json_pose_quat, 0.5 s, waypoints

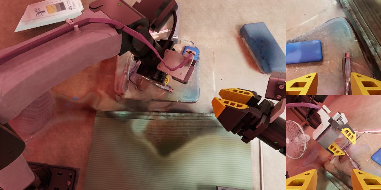R 250 -148 187, 56 81 -17, 63 -56 -54, 35. L 336 -37 100, -5 -51 -86, -92 36 -16, 35. Camera 143 -7 552, 26 8 -96, 11 -99 -5
{"right": {"position": [0.250, -0.148, 0.187], "rotation": [0.449, -0.752, -0.145, -0.460], "gripper": 0.035}, "left": {"position": [0.336, -0.037, 0.100], "rotation": [0.166, 0.527, -0.808, 0.205], "gripper": 0.035}}

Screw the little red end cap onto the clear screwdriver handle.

{"right": {"rotation": [0.450, -0.753, -0.143, -0.459], "gripper": 0.036}, "left": {"position": [0.336, -0.038, 0.098], "rotation": [0.169, 0.526, -0.809, 0.201], "gripper": 0.036}}
